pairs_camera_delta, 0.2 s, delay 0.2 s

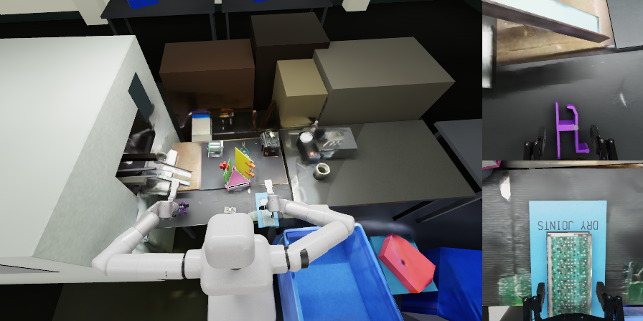R 165 290 1309, 0 28 96, 100 -7 2, 69. L -373 279 1328, 2 13 99, 100 2 -2, 61. Camera 1330, -2 -53 -85

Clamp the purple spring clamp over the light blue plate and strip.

R: grip=+1 | L: position x=+1 y=+12 z=+23 rotation rx=-0.2 ry=+0.2 rz=-0.1 grip=-1
